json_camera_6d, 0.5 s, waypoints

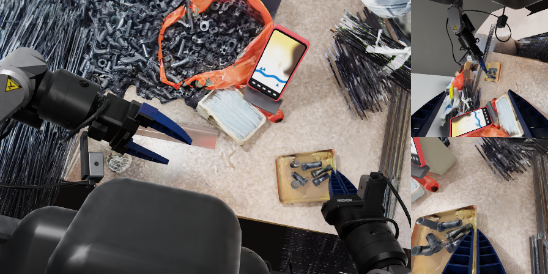R 273 84 1007, -14 -64 75, 98 2 20, 4. L -56 19 829, 87 42 26, -42 35 84, 102. Camera 1032, 0 -16 -99
{"right": {"position": [0.273, 0.084, 1.007], "rotation": [0.145, -0.768, -0.624, 0.979, 0.019, 0.204], "gripper": 0.004}, "left": {"position": [-0.056, 0.019, 0.829], "rotation": [-0.254, 0.838, -0.482, -0.420, 0.353, 0.836], "gripper": 0.102}}

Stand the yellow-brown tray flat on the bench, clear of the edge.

{"right": {"position": [0.276, 0.083, 1.016], "rotation": [0.148, -0.765, -0.627, 0.979, 0.023, 0.203], "gripper": 0.000}, "left": {"position": [-0.056, 0.019, 0.829], "rotation": [-0.255, 0.839, -0.480, -0.422, 0.351, 0.836], "gripper": 0.102}}
